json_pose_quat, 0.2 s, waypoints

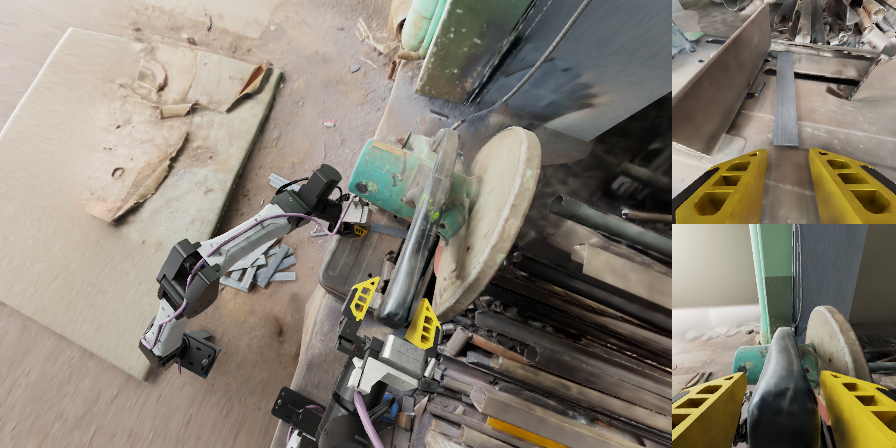R 335 -204 594, 100 0 2, 0 -100 -1, 62. L 501 -119 228, 17 -84 -52, -98 -22 2, 34. Camera 302 -130 981, 22 10 -97, 42 -91 0
{"right": {"position": [0.335, -0.204, 0.594], "rotation": [0.003, -0.701, 0.003, -0.713], "gripper": 0.062}, "left": {"position": [0.501, -0.119, 0.228], "rotation": [0.315, 0.682, -0.541, 0.378], "gripper": 0.034}}

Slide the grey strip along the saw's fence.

{"right": {"position": [0.334, -0.204, 0.594], "rotation": [0.003, -0.701, 0.002, -0.714]}, "left": {"position": [0.501, -0.123, 0.233], "rotation": [0.315, 0.678, -0.544, 0.382]}}
